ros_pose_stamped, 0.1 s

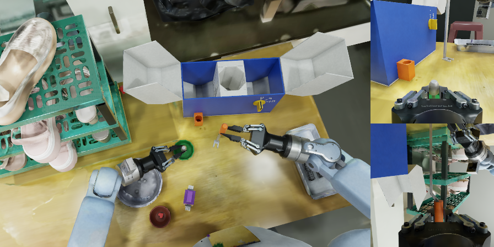R 370 -100 263, 47 88 7, -88 47 0, 18. L 392 19 45, 20 -92 -34, -98 -22 0, 20. Camera 170 71 1178, 26 -7 -96, -26 -97 0
right_pose: {position: {x: 0.3697, y: -0.1000, z: 0.2631}, orientation: {x: -0.350, y: 0.584, z: 0.377, w: 0.628}}
right_gripper: {position: 0.0180}
left_pose: {position: {x: 0.3925, y: 0.0194, z: 0.0453}, orientation: {x: 0.638, y: -0.513, z: 0.448, w: 0.359}}
left_gripper: {position: 0.0197}

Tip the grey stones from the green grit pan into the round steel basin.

right_pose: {position: {x: 0.3699, y: -0.1001, z: 0.2634}, orientation: {x: -0.350, y: 0.584, z: 0.377, w: 0.628}}
right_gripper: {position: 0.0000}
left_pose: {position: {x: 0.3924, y: 0.0193, z: 0.0435}, orientation: {x: 0.638, y: -0.513, z: 0.448, w: 0.359}}
left_gripper: {position: 0.0000}
